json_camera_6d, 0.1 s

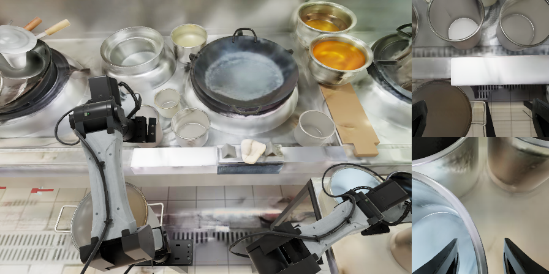R 506 252 704, 64 39 66, 4 84 -54, 43. L -203 -11 676, 2 10 100, 100 -2 -2, 98. Camera 859, -3 -56 -83
{"right": {"position": [0.506, 0.252, 0.704], "rotation": [0.768, -0.371, -0.522, 0.040, 0.841, -0.539], "gripper": 0.043}, "left": {"position": [-0.203, -0.011, 0.676], "rotation": [-0.016, -0.995, 0.097, 1.000, -0.018, -0.020], "gripper": 0.098}}

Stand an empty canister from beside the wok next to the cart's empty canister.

{"right": {"position": [0.502, 0.243, 0.692], "rotation": [0.776, -0.372, -0.509, 0.049, 0.841, -0.539], "gripper": 0.044}, "left": {"position": [-0.203, -0.011, 0.676], "rotation": [-0.015, -0.995, 0.096, 1.000, -0.017, -0.020], "gripper": 0.098}}
